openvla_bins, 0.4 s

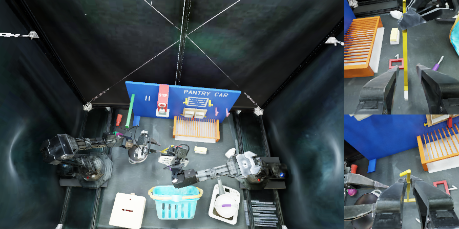R -5 174 1082, -10 -63 77, 91 25 33, 4. L -74 186 1119, 91 22 34, -8 92 -39, 25. Camera 1244, 5 -44 -89

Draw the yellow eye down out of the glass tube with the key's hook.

128 128 128 128 128 128 0 128 128 129 128 127 128 108
